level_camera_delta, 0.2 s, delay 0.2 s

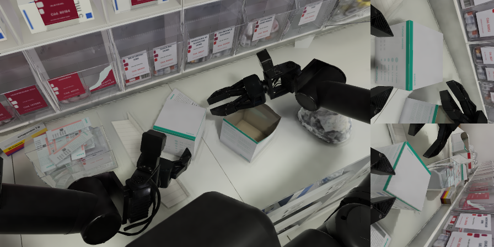R 96 654 569, -91 38 -16, -17 1 99, 36. L -26 685 435, 28 50 82, 95 0 -32, 80. Camera 796, 1 79 61, 100 -1 0

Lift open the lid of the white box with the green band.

R496503500500500500499 L503504508500500500499
